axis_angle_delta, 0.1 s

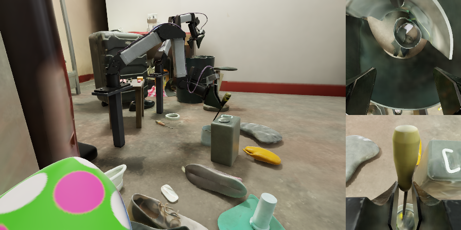R 485 -97 220, 94 -23 -24, -23 -97 4, 20. L 162 754 501, 27 40 -88, 84 -54 1, 86. Camera 545 -1024 490, -30 89 -34, 95 32 0

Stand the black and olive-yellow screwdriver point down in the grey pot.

right position: 0.8 -1.9 -2.6; rotation: 0.30 0.47 -0.83 4.3; gripper: 0.0
left position: 0.0 0.0 0.0; rotation: 0.76 -0.63 0.17 0.1; gripper: 8.7
